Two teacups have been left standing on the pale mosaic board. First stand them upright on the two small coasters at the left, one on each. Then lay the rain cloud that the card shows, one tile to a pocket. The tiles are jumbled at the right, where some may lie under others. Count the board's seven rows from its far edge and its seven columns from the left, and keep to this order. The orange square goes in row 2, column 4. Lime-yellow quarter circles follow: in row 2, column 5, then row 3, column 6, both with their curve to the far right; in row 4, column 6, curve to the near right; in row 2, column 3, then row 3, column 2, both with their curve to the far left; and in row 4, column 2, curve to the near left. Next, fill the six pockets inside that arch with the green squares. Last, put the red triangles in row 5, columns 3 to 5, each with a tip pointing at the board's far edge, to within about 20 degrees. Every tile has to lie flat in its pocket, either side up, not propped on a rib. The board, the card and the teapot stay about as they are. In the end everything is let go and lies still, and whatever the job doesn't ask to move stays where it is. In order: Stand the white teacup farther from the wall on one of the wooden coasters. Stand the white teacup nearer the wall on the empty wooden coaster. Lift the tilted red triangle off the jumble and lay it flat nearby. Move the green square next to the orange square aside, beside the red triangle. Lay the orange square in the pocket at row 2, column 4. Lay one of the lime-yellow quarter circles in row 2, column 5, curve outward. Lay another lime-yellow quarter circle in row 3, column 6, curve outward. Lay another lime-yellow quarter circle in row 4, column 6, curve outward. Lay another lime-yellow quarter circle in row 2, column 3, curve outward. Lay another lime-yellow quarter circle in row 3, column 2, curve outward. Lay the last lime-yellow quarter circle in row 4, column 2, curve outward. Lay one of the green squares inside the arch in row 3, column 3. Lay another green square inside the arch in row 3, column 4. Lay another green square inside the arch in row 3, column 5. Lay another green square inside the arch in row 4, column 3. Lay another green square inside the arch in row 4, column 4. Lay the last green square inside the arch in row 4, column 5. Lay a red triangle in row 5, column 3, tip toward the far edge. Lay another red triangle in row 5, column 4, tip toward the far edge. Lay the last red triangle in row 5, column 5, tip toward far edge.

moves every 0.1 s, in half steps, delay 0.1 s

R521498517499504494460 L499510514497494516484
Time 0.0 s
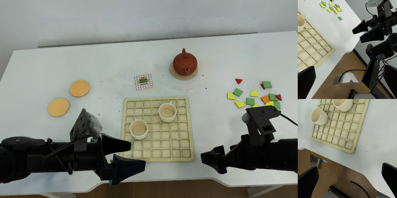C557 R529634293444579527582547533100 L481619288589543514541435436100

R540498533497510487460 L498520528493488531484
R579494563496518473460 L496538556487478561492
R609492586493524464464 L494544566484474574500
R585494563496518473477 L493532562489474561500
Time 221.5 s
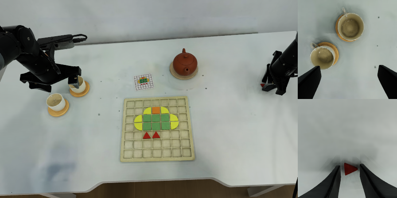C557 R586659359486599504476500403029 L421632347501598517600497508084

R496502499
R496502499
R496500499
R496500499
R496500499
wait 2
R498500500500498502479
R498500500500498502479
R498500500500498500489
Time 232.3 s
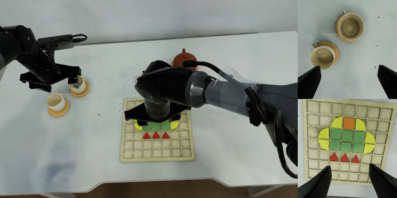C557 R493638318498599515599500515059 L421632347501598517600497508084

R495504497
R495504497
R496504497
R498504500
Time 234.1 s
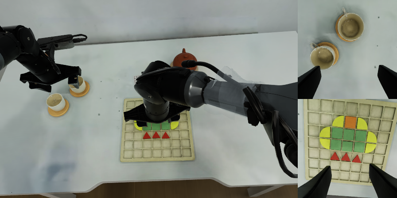C557 R492639318498599514599500516059 L421632347501598517600497508084

done
